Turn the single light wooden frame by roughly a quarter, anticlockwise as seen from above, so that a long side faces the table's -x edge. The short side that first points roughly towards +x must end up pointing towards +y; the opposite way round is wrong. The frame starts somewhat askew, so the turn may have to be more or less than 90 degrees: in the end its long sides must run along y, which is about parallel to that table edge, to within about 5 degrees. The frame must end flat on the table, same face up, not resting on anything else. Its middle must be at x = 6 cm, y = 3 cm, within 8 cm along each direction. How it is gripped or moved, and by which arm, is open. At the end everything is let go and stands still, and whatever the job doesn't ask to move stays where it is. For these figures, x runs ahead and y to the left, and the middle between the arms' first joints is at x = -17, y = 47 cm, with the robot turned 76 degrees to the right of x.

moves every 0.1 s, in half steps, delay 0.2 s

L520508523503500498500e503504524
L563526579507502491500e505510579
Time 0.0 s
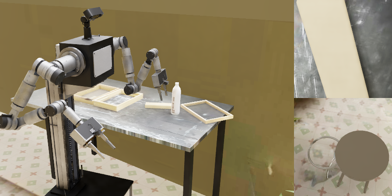C520 R458689588571563470462499407092e338667622 L532691778522597494462503408092e482675786

L592530620506502487500e504510614
L570520603505498488500e504502593
L527506547501498495500e498500540
L502502511
hold
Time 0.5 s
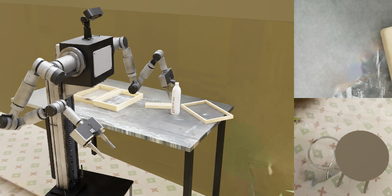C520 R458689588571563470462499407092e338667622 L548695797530595497462509408092e484676800

hold
L497502502
L497502502
hold
L503502501e500500500
L512502497501496502500e509496499
L525504492499492503500e520490498
L538504489498490504500e529486494
L546506487497486506500e538480494
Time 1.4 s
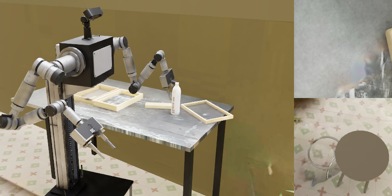C520 R458689588571563470462499407092e338667622 L550696797528596498465508407092e486675801

L552506486495482508500e545476494
L557504487496480509500e550470494
L562502487496478509500e554464494
L563502488496476509500e554462494
L564502490496472509500e554456494
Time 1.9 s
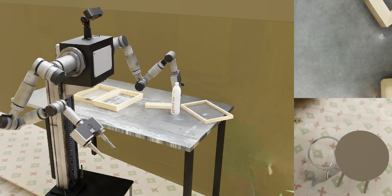C520 R458689588571563470462499407092e338667622 L564698793520598499481503402092e497668799

L560500492497470511500e554452494
L555498495499472510500e553450495
L549496497498472508500e546450496
L544494500496470509500e545448497
L539494503498470508500e541448499
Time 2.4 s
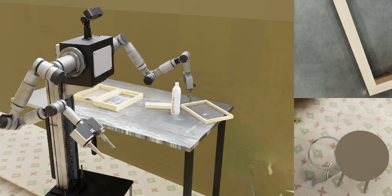C520 R458689588571563470462499407092e338667622 L578699792511599500506500400092e510657798

L533494504498474508500e537450499
L525494504498476508500e531454498
L519492505500478507500e525460499
L513494506499482505500e519468500
L509496504499488503500e513478502
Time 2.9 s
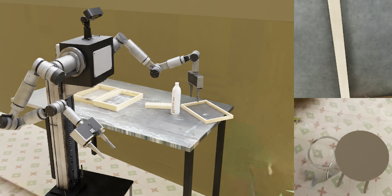C520 R458689588571563470462499407092e338667622 L587698792502600500532499405092e520644797

L505498501499494503500e507486500
Le504494500
hold
hold
hold
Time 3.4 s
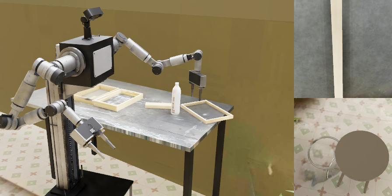C520 R458689588571563470462499407092e338667622 L588697793499600500539500408092e522640798

hold
L499512503502498499472
L498524504502498499472
L498522504500500500483
L498522504500500500471
L499526503500500500474
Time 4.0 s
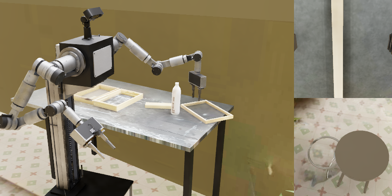C520 R458689588571563470462499407092e338667622 L589699794501600500540500408069e522641798

L498522504500500500484
L499520503500500500481
L500522500500500500483
L498522501500500500492
L498512501
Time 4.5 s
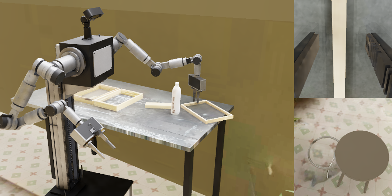C520 R458689588571563470462499407092e338667622 L589705794501600500540500408033e521643798

L500504500500500500471
L500500500500500500471
L500500500500500500482
L500500500500500500491
L500500500500500500491
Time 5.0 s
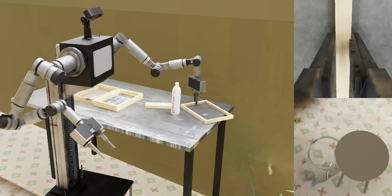C520 R458689588571563470462499407092e338667622 L589708794501600500540500409010e521643798

L500500500500500500491
L500460500
L500420500
L502448499
L500488500
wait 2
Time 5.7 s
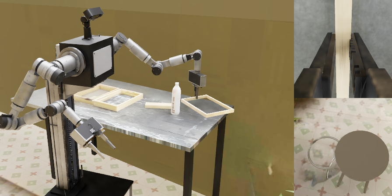C520 R458689588571563470462499407092e338667622 L589697794501600500540499408010e522640798

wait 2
L506500475500502500491e506492490
L521498418501508497491e512474465
L531490363501514495491e519456442
L530482346503514494491e519442431
L524478367504512491491e514444436
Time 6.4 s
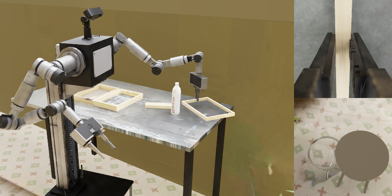C520 R458689588571563470462499407092e338667622 L592698779502600501535500407010e523637793

L515480415502508492491e506464459
L506492466e502484483
L501498495
hold
hold
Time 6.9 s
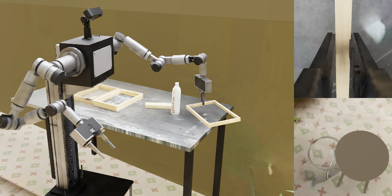C520 R458689588571563470462499407092e338667622 L595695759506600502530500405010e525628781

hold
L494502485e500498493
L476504447501500502491e496498477
L451508397500500504491e489498458
L425512361499500505491e484500445
L401512347500502507491e477502437
L382512347502504508491e474500432
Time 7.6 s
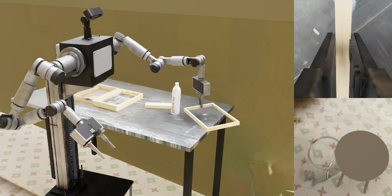C520 R458689588571563470462499407092e338667622 L588696744505600503531501405010e524628776

L377510362504502507491e471498436
L384508385503502505491e472498445
L404504415502502503491e476500459
L439502452e485500474
L478502483e494498490
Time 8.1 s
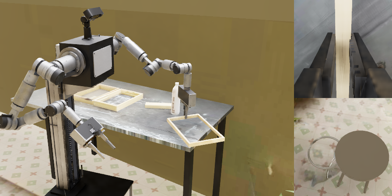C520 R458689588571563470462499407092e338667622 L555698706499600505530505405010e517628760

L496502498
hold
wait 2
L490498506500496500491
L481498511
L478502513498494501491
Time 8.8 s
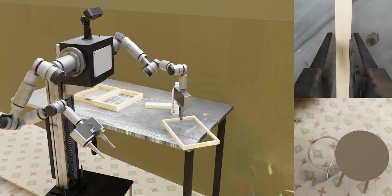C520 R458689588571563470462499407092e338667622 L552698704499600505531505405010e516628758

L478502510498492501491
L479502512500494500491
L477500511499494498491
L478502513499492498491
L478502513498492501491
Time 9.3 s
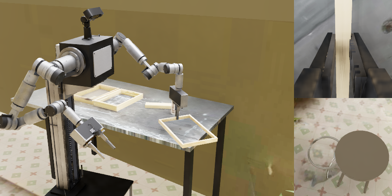C520 R458689588571563470462499407092e338667622 L546698707498600504537504407010e516635763

L478502513498492501491
L479502512499492498491
L479502512499492498491
L477502511498490501491
L477500511498490501491
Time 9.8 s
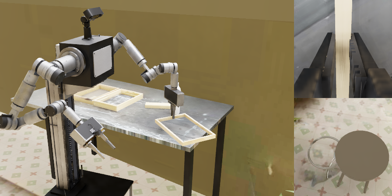C520 R458689588571563470462499407092e338667622 L540698710499600502545502411010e514643768

L479500512499490498491
L479502512499490498491
L478502513500490500491
L477500511498488501491
L477502511497488499491
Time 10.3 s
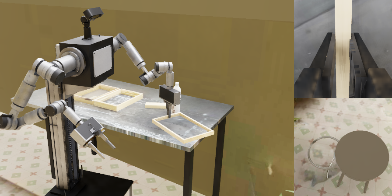C520 R458689588571563470462499407092e338667622 L534698713499600501553501416010e511649771

L478504513500488500491
L479506512500488500491
L478506510500488500491
L477508511500488500491
L478510513500486500491
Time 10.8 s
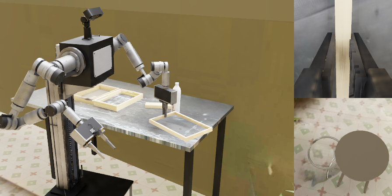C520 R458689588571563470462499407092e338667622 L528699716499600500562501422010e508654773

L478510513500486500491
L479512512500486500491
L478514510500486500491
L486508508500492500491
L488508507500492500491
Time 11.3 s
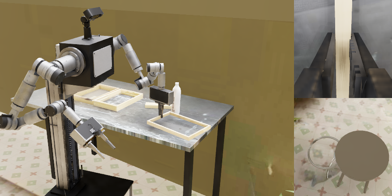C520 R458689588571563470462499407092e338667622 L522702720500600500573500432010e503660775

L483514510500486500491
L486510508501490502491
L487510505501492502491
L482516508500486500491
L486512508500490500491
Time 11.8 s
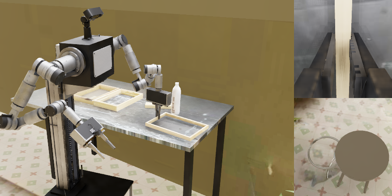C520 R458689588571563470462499407092e338667622 L519705722499600501579501438010e500663777

L495510503
L500512500
L500508500500500500519
L500502500500500500519
L500500500500500500512
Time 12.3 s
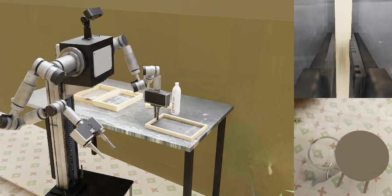C520 R458689588571563470462499407092e338667622 L517707723499600500582501443013e498665778

hold
hold
hold
L500470500500500500528
L500440500500500500528
L502422499499500498540
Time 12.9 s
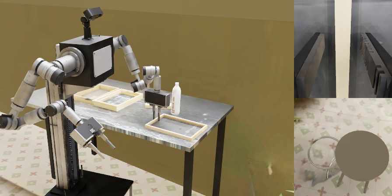C520 R458689588571563470462499407092e338667622 L516706724498600502582502442038e498664776

L502412499499500498532
L501448497500500500519
L501488497500500500505
hold
hold
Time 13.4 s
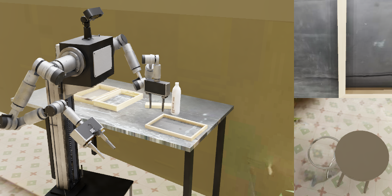C520 R458689588571563470462499407092e338667622 L517690722500600500582500442083e501659770

hold
hold
hold
hold
hold
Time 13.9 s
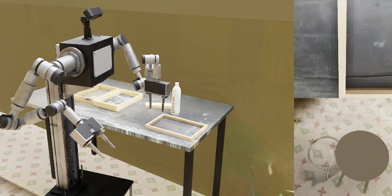C520 R458689588571563470462499407092e338667622 L517690722500600500582500442083e501659770

hold
hold
hold
hold
hold
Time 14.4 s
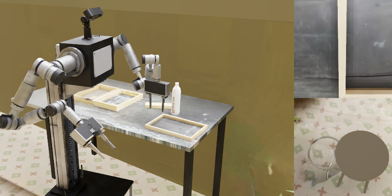C520 R458689588571563470462499407092e338667622 L517690722500600500582500442083e501659770

hold
hold
hold
hold
hold
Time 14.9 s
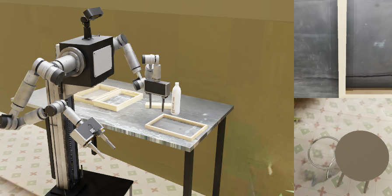C520 R458689588571563470462499407092e338667622 L517690722500600500582500442083e501659770

done
